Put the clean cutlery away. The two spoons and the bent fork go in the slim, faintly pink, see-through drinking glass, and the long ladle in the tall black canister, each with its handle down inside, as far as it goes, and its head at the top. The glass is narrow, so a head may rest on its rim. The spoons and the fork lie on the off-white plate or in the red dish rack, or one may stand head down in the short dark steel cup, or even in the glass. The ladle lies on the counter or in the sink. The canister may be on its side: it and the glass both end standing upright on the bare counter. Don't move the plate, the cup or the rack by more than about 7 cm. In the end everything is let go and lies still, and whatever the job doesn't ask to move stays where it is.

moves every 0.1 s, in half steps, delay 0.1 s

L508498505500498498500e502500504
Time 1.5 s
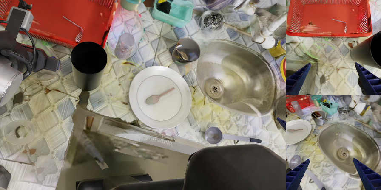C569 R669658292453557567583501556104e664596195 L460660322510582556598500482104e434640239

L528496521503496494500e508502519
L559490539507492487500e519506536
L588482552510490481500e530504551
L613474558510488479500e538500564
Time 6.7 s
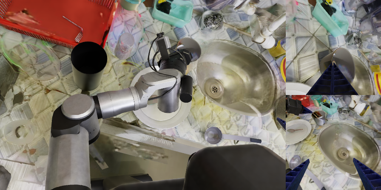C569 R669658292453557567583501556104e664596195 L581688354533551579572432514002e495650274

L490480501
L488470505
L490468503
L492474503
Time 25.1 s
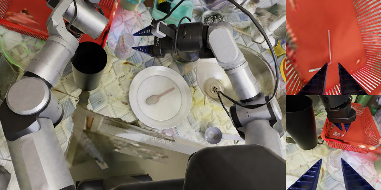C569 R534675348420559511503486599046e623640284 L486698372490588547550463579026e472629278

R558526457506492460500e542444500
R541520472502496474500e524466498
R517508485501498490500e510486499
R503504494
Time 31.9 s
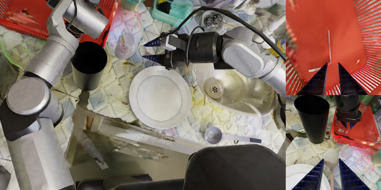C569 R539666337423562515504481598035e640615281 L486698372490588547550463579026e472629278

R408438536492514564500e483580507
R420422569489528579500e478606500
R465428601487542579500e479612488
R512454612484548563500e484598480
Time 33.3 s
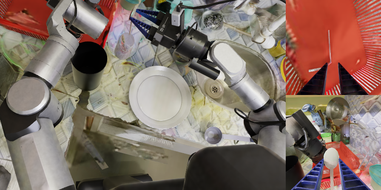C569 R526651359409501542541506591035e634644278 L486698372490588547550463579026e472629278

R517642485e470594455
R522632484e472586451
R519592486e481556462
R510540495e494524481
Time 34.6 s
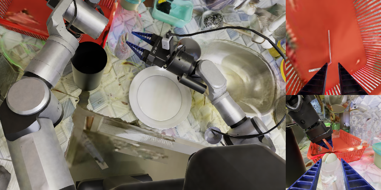C569 R530678356410502543543507590046e628661269 L486698372490588547550463579026e472629278

hold
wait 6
R508500497e504500496
R531500491500498498500e523496490
R562498481501494494500e546490482
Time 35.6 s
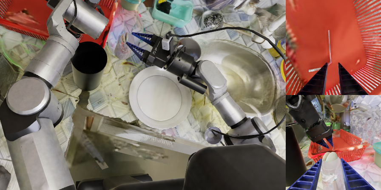C569 R531679355409503542542507591046e630661268 L486698372490588547550463579026e472629278

R589496470499492488500e567482470
R609500453498492482500e584472459
R622504435496488474500e595460448
R628514413495484465500e598446440
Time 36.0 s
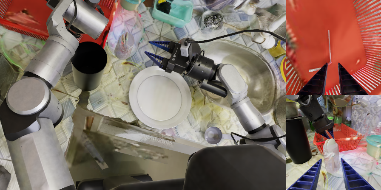C569 R550680347408514536537504593046e644656262 L486698372490588547550463579026e472629278

R634520395492482457500e594430436
R634530375485480446500e588414434
R635534363481478438500e576400436
R637538356478478432500e559388441
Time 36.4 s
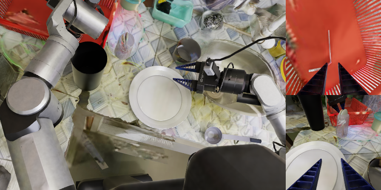C569 R578686324415548521525502597046e662641249 L486698372490588547550463579026e472629278

R642536352476478428500e545382450
R641526356475478425500e528382460
R636514366475482425500e512388475
R629502383478484430500e499396484
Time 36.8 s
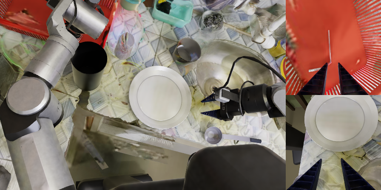C569 R608693295450587498514510599046e670617240 L486698372490588547550463579026e472629278

R613490402481484438500e491410493
R593484424485486448500e488428501
R569482446489488461500e488448505
R541488470494492477500e492470503
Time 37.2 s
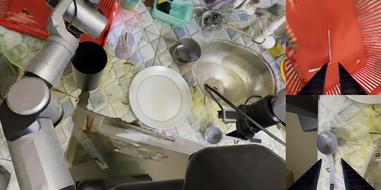C569 R631691276491598483510518598046e669601238 L486698372490588547550463579026e472629278

R513494487497498492500e496488504
hold
hold
hold
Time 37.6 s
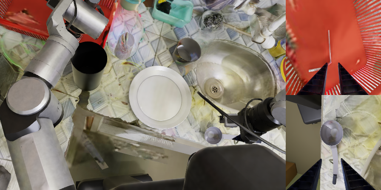C569 R635690273498598481510519598046e668597238 L486698372490588547550463579026e472629278

hold
hold
L500512502500498500495
L500522504500498500495
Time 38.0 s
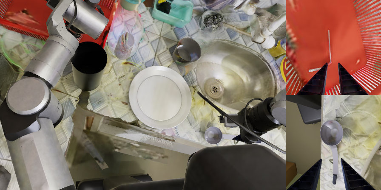C569 R635690273498598481510519598046e668597238 L486698372490588547550463579025e473629278

L500518502
L496516502500498502493
L497518506500498500494
L500518504
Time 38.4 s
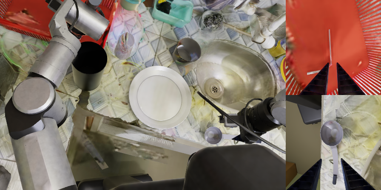C569 R634690273498598481510519598046e668597238 L486702373489587547549463579018e475631278

L496516504
L498516504
L498510500
L500510500
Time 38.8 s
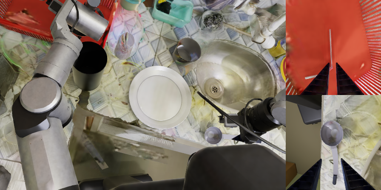C569 R634690273498598481510519598046e668597238 L486705374489588547549463579016e478632279

L500512502
L498510502
L498504500500498500484
L498502500500498500484
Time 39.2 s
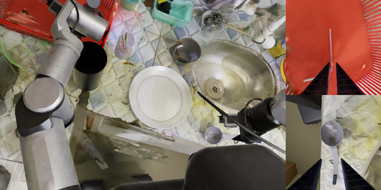C569 R634690273498598481510519598046e668597238 L486706374489587547548463579011e479633279

L500502500500500502495
hold
hold
hold
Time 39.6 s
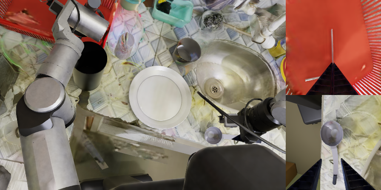C569 R634690273498598481510519598046e668597238 L486706375488587547548463580003e479632279

L498490498
L498478498
L498468502
L500468502
L500480502
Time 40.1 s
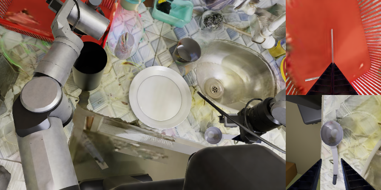C569 R634690273498598481510519598046e668597238 L486703374488588547549464580003e478631279

L500492502
hold
hold
L506492501500504502499e498498500
L522480500499518510499e502490502
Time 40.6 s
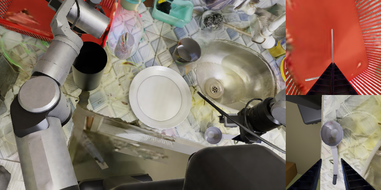C569 R634690273498598481510519598046e668597238 L486701374488588547549464579003e477630279

L542462498498538522499e506480505
L559448493497554534499e507472507
L563440488496564542499e511464507
L564436482494570548499e513460507
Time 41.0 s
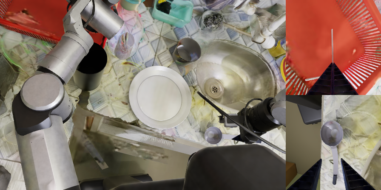C569 R634690273498598481510519598046e668597238 L495694373486586549576478561003e478626280

L556436475493572552499e516460505
L551438472493568554499e514460505
L541446472493562552499e516462503
L530454475494552546499e514466501
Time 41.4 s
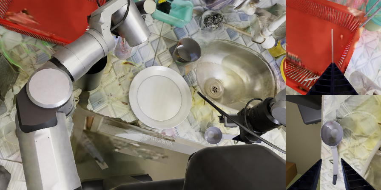C569 R634690273498598481510519598046e668597238 L506681367480583552598514516003e481618281

L520466480495538536499e510476501
L507478489496522522499e506484501
L503490494499508508499e502494500
hold
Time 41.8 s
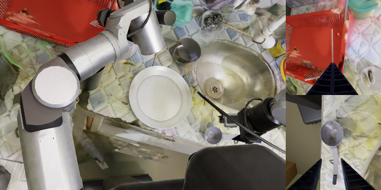C569 R634690273498598481510519598046e668597238 L509675364475580555594534493003e483614281

hold
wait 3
L500500500500502502499e502500500
L504496500499508506499e502498500
L506492501499518514499e504496500
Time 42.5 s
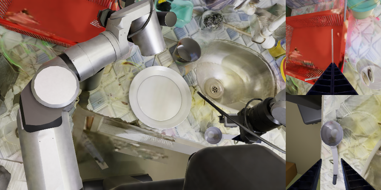C569 R634690273498598481510519598046e668597238 L509675364475580555593535491003e483613281

L510488501498524520499e506492501
L514484499498530526499e506490501
L518480500499538532499e506488501
L520480498499544536499e504486498
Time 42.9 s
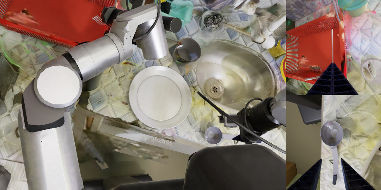C569 R634690273498598481510519598046e668597238 L511672364473576559583549474003e484612281

L520478498496546540499e506484499
L520474498496548546499e508482499
L522474496496552550499e508482499
L527476492495554554499e508482499
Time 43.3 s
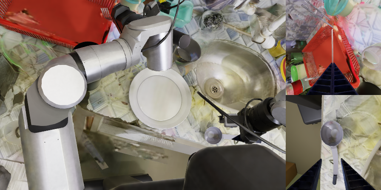C569 R634690273498598481510519598046e668597238 L515667364472569566551569449003e485609281

L525474490495554556499e508480499
L525474490495554560499e508478497
L525476488494552562499e508478497
L525478486494550562499e508480497
